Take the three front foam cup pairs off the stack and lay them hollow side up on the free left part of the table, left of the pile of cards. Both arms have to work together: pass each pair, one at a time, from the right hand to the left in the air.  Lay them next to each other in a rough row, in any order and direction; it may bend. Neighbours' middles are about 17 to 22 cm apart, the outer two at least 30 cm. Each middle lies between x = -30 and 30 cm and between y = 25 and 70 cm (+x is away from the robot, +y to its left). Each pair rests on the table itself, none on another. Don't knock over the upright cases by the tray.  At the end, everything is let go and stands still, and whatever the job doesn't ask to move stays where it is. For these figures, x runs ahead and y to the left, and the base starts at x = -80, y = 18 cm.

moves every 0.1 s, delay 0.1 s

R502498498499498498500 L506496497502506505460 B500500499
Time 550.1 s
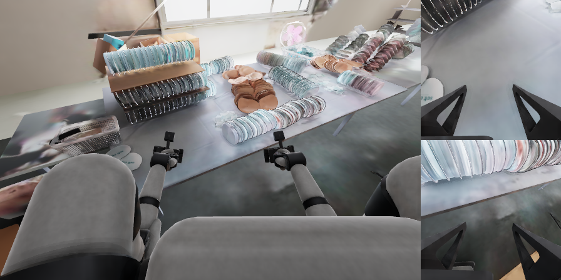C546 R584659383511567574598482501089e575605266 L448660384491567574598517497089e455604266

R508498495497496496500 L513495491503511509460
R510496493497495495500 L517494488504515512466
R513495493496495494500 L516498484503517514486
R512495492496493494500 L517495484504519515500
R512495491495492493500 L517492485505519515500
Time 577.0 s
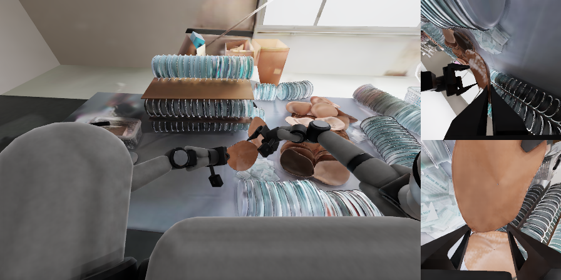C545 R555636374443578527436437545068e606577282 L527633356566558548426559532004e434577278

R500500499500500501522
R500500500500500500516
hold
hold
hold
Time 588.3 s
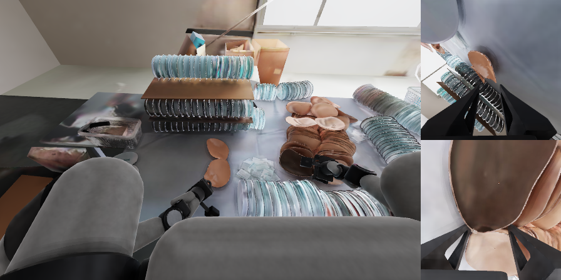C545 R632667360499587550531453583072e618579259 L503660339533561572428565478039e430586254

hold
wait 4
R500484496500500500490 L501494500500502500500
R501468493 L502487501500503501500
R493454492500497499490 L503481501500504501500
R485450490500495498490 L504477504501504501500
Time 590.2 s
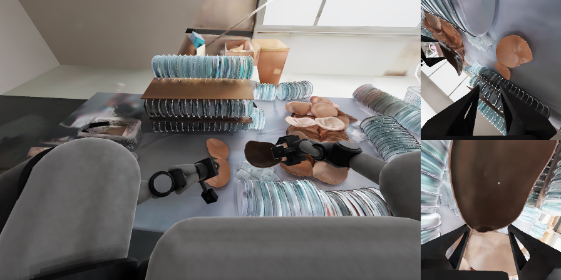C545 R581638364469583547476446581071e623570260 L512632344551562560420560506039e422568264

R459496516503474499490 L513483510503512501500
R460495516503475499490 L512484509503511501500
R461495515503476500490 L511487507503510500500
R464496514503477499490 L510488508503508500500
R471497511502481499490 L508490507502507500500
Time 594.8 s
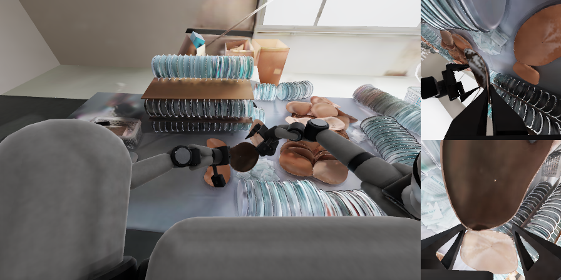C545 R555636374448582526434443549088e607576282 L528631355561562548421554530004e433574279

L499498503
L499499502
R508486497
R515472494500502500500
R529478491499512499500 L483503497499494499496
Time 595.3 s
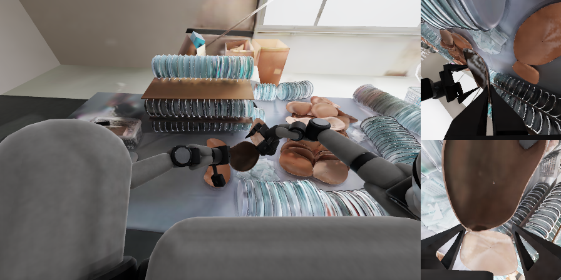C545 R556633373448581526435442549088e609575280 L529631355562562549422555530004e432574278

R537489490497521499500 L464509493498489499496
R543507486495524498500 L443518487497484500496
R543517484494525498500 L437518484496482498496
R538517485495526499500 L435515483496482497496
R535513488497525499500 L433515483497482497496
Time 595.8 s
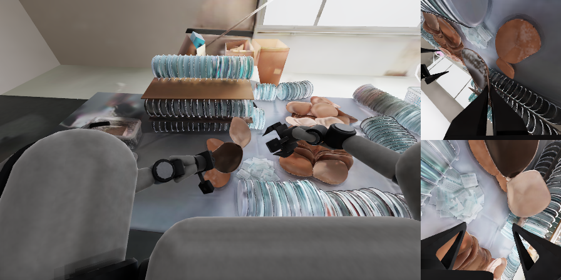C545 R573630368461583539459446573088e621568267 L508634352552561560420559509004e424568268

R538513489497525499500 L435515482497482497496
R541515488496525499500 L436516481496481497496
R545517487496525499500 L440523483497482498496
R549517487497525499500 L443530484498484498496
R556520485497524499500 L458543487498489498496
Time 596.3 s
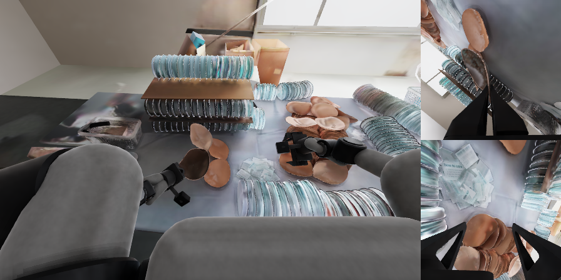C545 R592637363482586548497451587088e626563259 L476643344533561572425564480004e417559259

R561522483497522499500 L471550491498493499496
R564524483498518498500 L489542496499496498496
R567525484498515498500 L499533497500498497496
R557528489498511499500 L502523499
R550529494499509499500 L500518500501499499496
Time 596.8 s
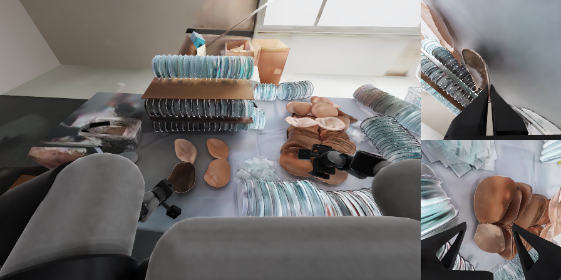C545 R622648355499588547526455585088e627562255 L464664341526563573429564470004e420570256

R525529504500505500500 L501509501
R505530510 L503502500
R494517510 L502498501
R494502508 L502498501
R500495505 L501498501
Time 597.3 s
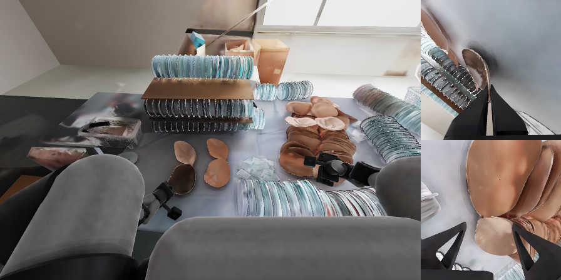C545 R632661355502589546532456584088e623573256 L464668341525563573430564469004e422574256

R502496503 L501498501
R502498501
R501498501
R501498502
R501499501
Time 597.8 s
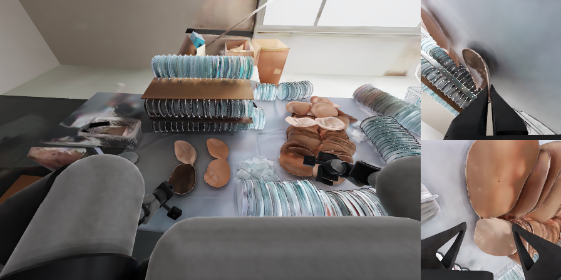C545 R632661356502589546532456584088e623573256 L464668341526562574430564470004e422574256

hold
hold
hold
L500500500500500500536
L500500500500500500536
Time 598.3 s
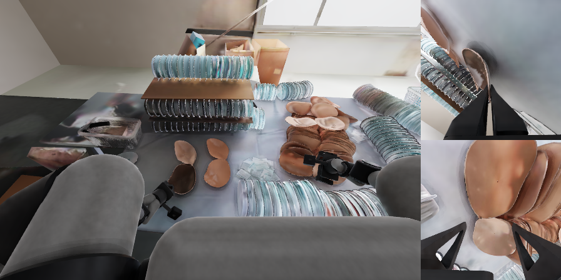C545 R632660356502588547531455584088e623573257 L464668341526562574430564470012e422574256

L500501499500500500527
L500500499500500500507
hold
hold
hold
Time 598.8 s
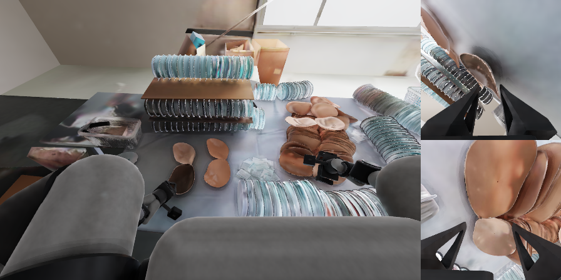C545 R632660356502588547531455584088e622573257 L464668341526562574430565470039e422573256

R501513508499500498500 L498495493
R502523515498500497500 L496490487
R496526517498501499500 L494489485
R491519516499500500500 L493493488
R495507511500500500495 L494492488
R497500506501500500495 L496491488
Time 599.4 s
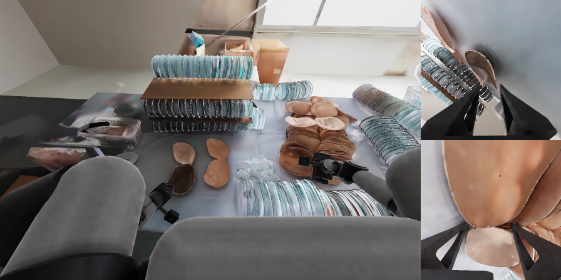C545 R634669362507589544529456585088e615580264 L463663337526562574430565471039e419568255

R498500502500500500492 L496493489
R499500501500500500492 L496494491
R498500501500500500494 L496495492
R498500501 L497495493
L497497495
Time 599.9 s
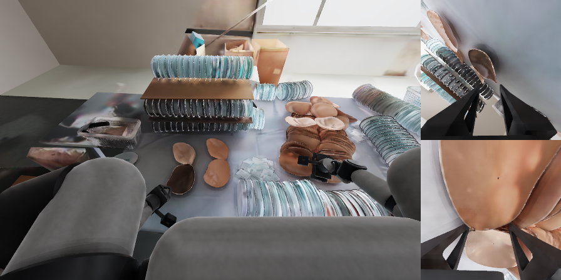C545 R634669363507589544529456585076e615581265 L461660332526562574429564471039e417563254

R499500501500500500495 L499499497
R500500501500500500495
R500500501500500500492
R501499501500500500492
R502499500500500500495
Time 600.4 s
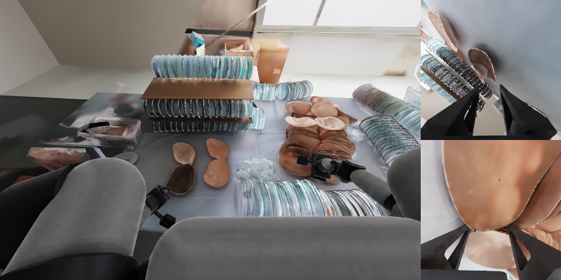C545 R633669363506589544529456585072e615581265 L461659332526562574429564471039e417562254

R502500499500501500492
R501501499500500500495
R501501499500500500495
R501498498500500500506
R501495496
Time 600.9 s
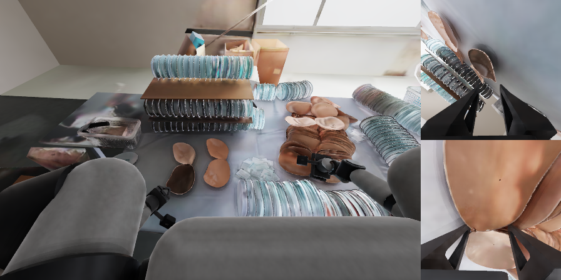C545 R633669363506589544529456585072e615581265 L461659331526562574430564470039e417562254

R500496496
R502499497
R502502496
R500502496
R501502496
R501502497
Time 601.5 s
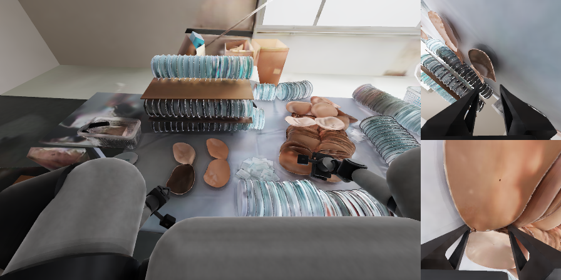C545 R633668363506589545528456585072e616580264 L461659331526562574430564470039e417562254

hold
hold
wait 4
R500484497500500500490 L505491501500502500500
R499467494 L510483503500503501500
R491452493500497499460 L514475505500505502500
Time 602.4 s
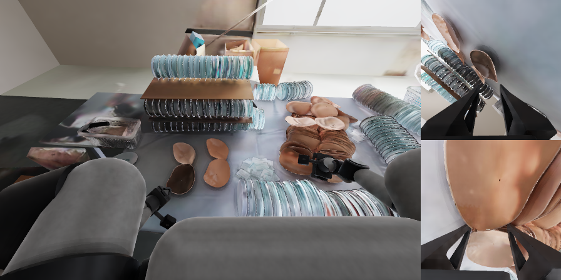C545 R631663360505590544530457585061e619576262 L464657330528563573430565471039e416560254

R483446494501495498460 L514469509501506502500
R464453500502491498460 L517465510501507503500
R500500500500500500472 L500500500500500500500
R500500500500500500489 L500500500500500500500
R499499495 L501502496
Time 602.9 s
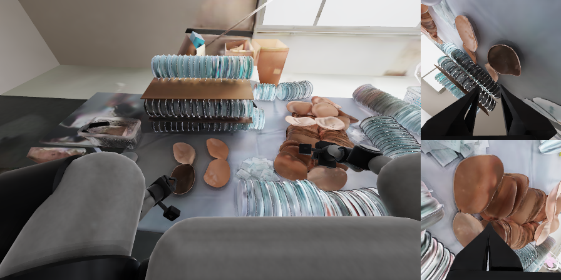C545 R626648360504589545525455586000e626565258 L468647333532561573428565477039e415553256

R484488505502496500500 L508494500
R501495504 L498497506
L497501502
L497501502
L497501502
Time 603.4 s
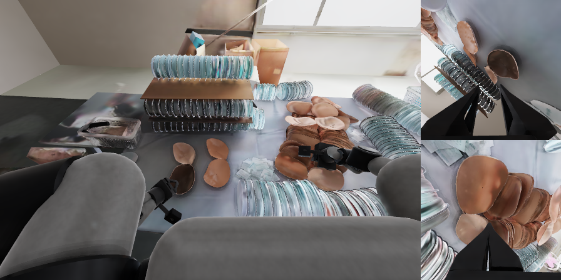C545 R623647359503589545523456586000e626564257 L470646332533561572429566476039e415553255

L498500502
hold
hold
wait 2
R501503499498501502540
R502507496495503504540
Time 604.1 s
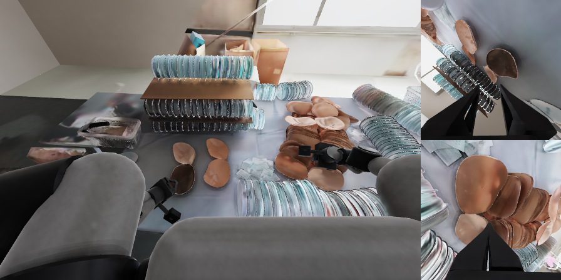C545 R624647359504589545524455586004e626564257 L470646332532562572428565476039e415553256

R502512493492505506540
R499514493491505508540
R499517492491506508540
R499518492490506508528
R496519493491505508511
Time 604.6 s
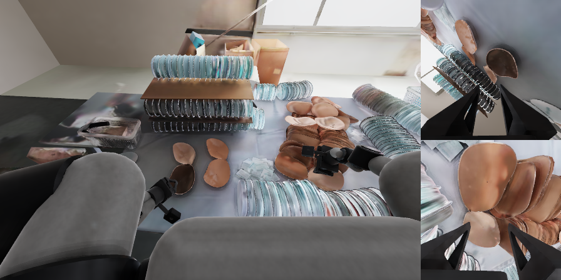C545 R627653356499594534536469588077e624567259 L470646332532562572428565476039e415553256

R497518495493504507500
R494517498495502505500
R492518502497500503500
R492510503
R494503501
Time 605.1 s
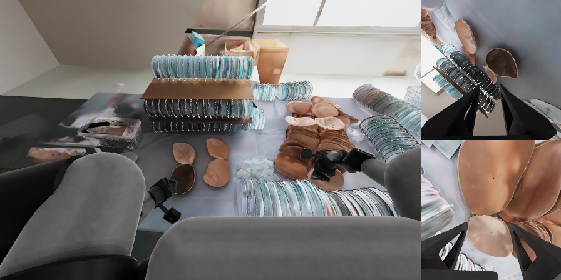C545 R627661355494596526545480587083e621573262 L470646332532562572428565476039e415553256

R497500500
R497499500
R496500500
R496500499
R497500500
hold
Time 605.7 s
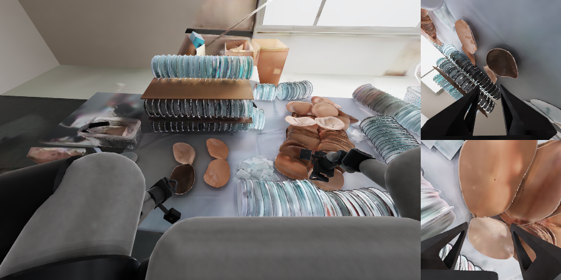C545 R627662355493597525544480587083e620574263 L470646332532562572428565476039e415553256

R499503500
R498506502
R497507502
R497508500
R497508501
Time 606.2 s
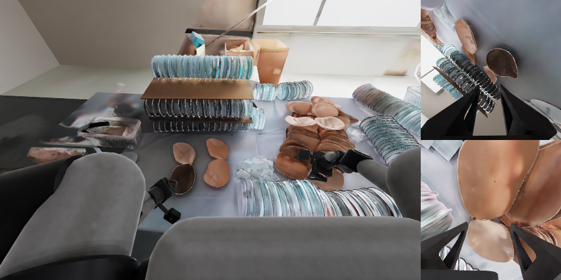C545 R626664356493597525544480588083e619575264 L470646332532562572428565476039e415553256

R498508501
R497508502
R497508502
R498508502500499500500
R498507502
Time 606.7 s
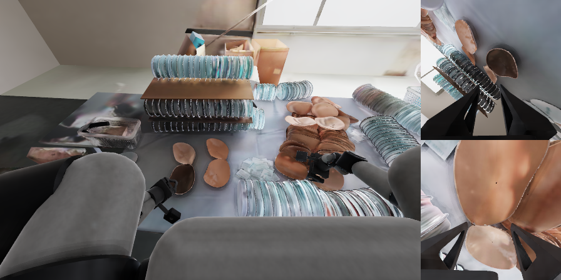C545 R625668357493597525543481588083e616578265 L470646332532562572428565476039e415553256

R498507501
R497508502
R497508502
R497507501
R497505499
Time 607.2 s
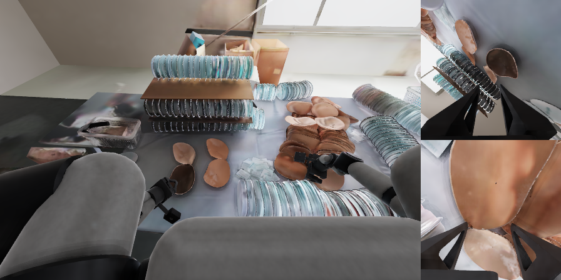C545 R625670358493597525543480588083e615579267 L470646332532562572428565476039e415553256

R497504498
R497503498
R497503498
R498503498
R498503498
R498502499
R498502499
R500500500
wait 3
R501494498501500502500
R501488496501499503500
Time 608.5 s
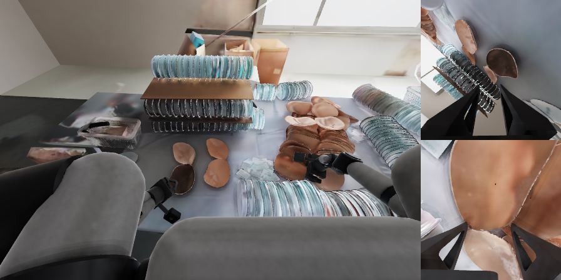C545 R624670358492596525543481588083e615579267 L470646332532562572428565476039e415553256

R503490494502499505500
R507495495502499506500
R508497495502499506500
R508497495502500506500
R508498496501501503500
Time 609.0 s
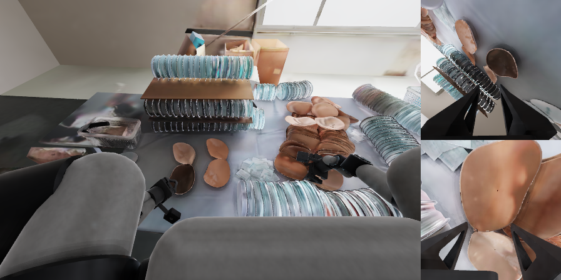C545 R622668357480593529542481589083e617578264 L470646332532562572428565476039e415553256

R507499497
R505498499
R505498499
R505498499
R504498499
R502498500
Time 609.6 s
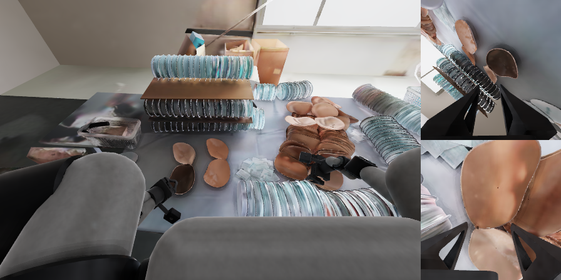C545 R624668356480593529543482588083e617578263 L470646332532562572428565476039e415553256

hold
hold
hold
R501502502499498500500
R500505503498495499500
R499504504499496499500
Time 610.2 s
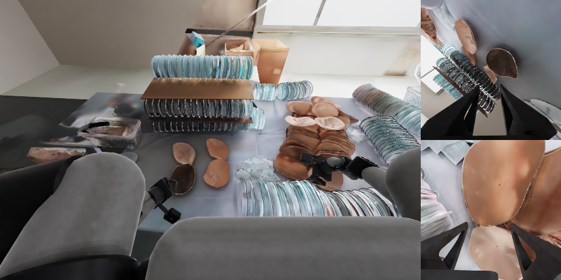C545 R626669355480594527541483590083e617579264 L470646332532562572428565476039e415553256

R493502507
R494505505
R495508503
R494507504
R494504504
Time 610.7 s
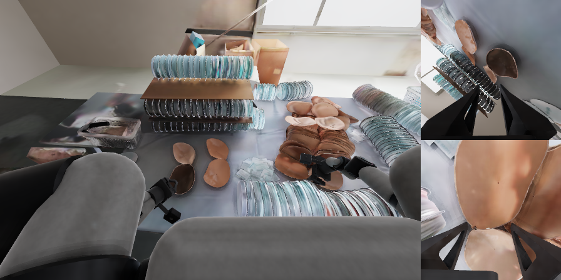C545 R626671356480594526540484590083e615580267 L470646332532562572428565476039e415553256

R495501504
R496500503
R496500502
R496500502
R497500502
R497500502
R497500502
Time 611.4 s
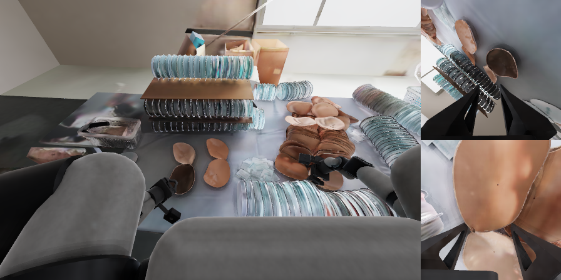C545 R625671357479594526540483590083e614580267 L470646332532562572428565476039e415553256

hold
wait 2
R500502500500500500495
R501504500500500500495
R501503500500500500492
R502501500500500500492
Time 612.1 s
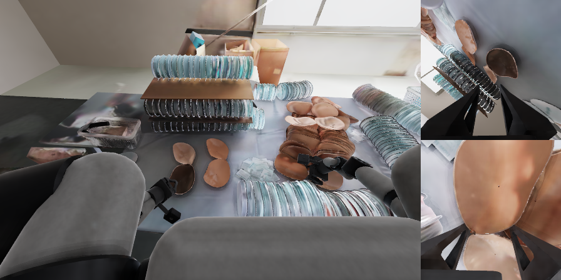C545 R624672357479594526539484591079e613581268 L470646332532562572428565476039e415553256

R502500499500501500495
R502500500500501500495
R503500499500501499506
R503500500
R503500499
R503499500
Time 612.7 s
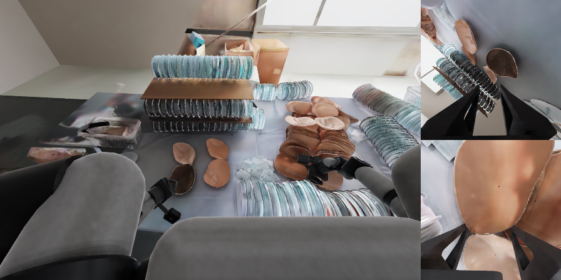C545 R624672357479594526539483591078e613581268 L470646332532562572428565476039e415553256

R502500500
hold
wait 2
R502495499500500500490
R502490499
R502491499
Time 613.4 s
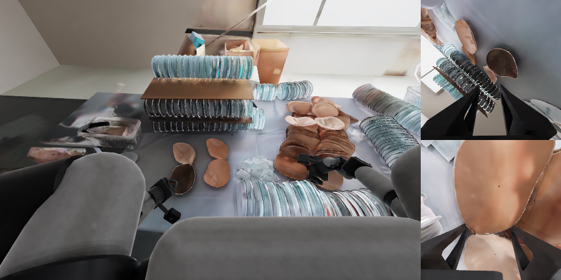C545 R624671357479594527540483590078e614581268 L470646332532562572428565476039e415553256

R501496498
R499500498
R499500499
hold
R498499500
R498499500
hold
R500485499 L505497502500502500500
R501470499 L511493504501504500500
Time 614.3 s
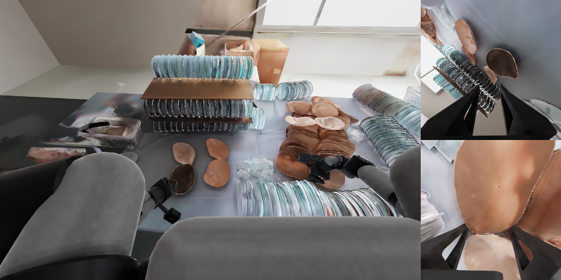C545 R624669357479594527540483590077e616578266 L470646332533562571428565477039e415553256

R500455498500499499490 L515489507502505501500
R498447497500498498490 L518487508502506501500
R479453498501493498490 L523486509502508501500
R464464498502490498490 L525485510502509501500
R449476499503488499490 L527485511503509500500
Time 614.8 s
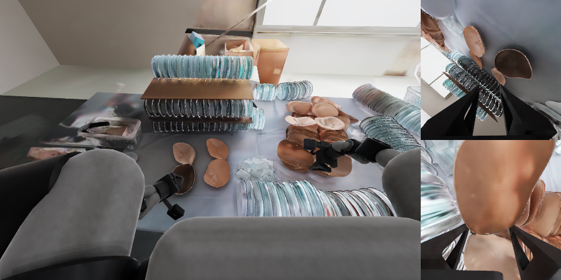C545 R615644358478593528531480593077e624566261 L479641335540561568423563488039e415553257

R444486500504486499490 L528485512503509500500
R446490505506482498490 L529487511503510501500
R449487512508479498490 L531486512503510501500
R450486515509477500490 L530486512503510500500
R453490514508476500490 L530486512503510500500e506507513
